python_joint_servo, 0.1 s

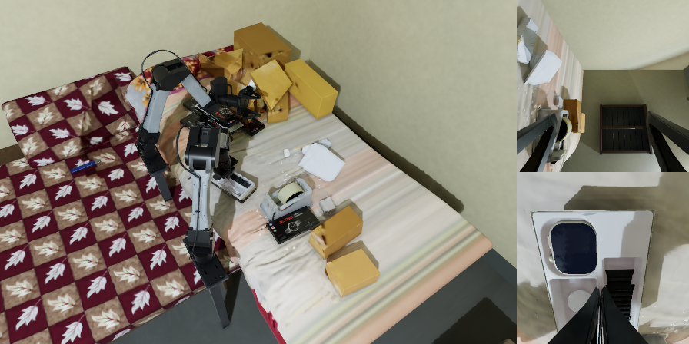R joints 53 127 80 -38 4 -56, 254 40 66, 10 3 -99, 94 32 10, 4. L joints 3 119 54 63 51 -89, 492 176 265, 67 -74 -2, 2 -1 100, 98. Camera -81 -777 1150, 33 55 -77, 86 -52 0
right.servo_j([0.928, 2.219, 1.390, -0.662, 0.063, -0.977])
right.gripper.move(0.004)
left.servo_j([0.051, 2.071, 0.940, 1.103, 0.892, -1.558])
left.gripper.move(0.098)

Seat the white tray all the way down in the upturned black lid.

right.servo_j([0.937, 2.257, 1.392, -0.670, 0.059, -0.977])
right.gripper.move(0.000)
